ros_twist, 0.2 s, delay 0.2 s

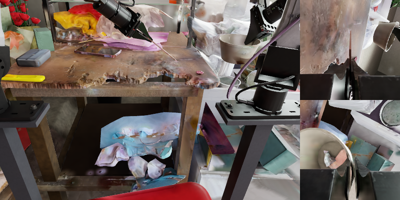R 356 -420 81, 58 41 -70, 38 -90 -22, 7. L 319 -45 92, 44 -68 -58, 13 -60 79, 2. Camera -407 -2 274, 86 -7 -51, -6 -100 3

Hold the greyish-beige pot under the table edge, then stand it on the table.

right_twist: {linear: {x: 0.011, y: 0.120, z: 0.004}, angular: {x: 0.01, y: 0.01, z: -0.02}}
right_gripper: {position: 0.000}
left_twist: {linear: {x: -0.009, y: 0.116, z: 0.000}, angular: {x: -0.04, y: -0.01, z: -0.03}}
left_gripper: {position: 0.000}
